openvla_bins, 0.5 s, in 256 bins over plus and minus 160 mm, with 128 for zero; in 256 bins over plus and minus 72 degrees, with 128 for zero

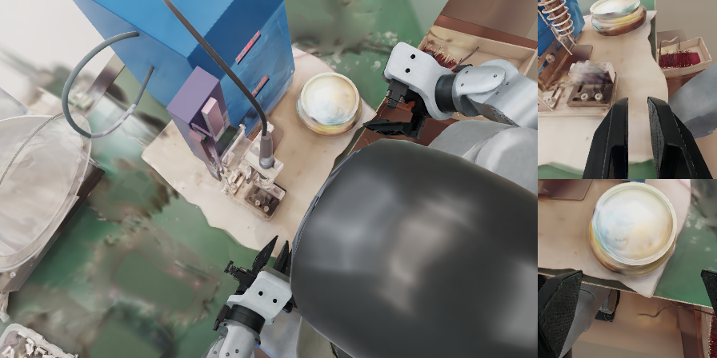R 162 -117 666, -60 -8 79, 38 -90 20, 81. L 18 96 657, 39 -77 51, 87 49 7, 12. Camera 718, 0 -22 -98

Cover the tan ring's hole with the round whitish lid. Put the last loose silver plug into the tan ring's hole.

done
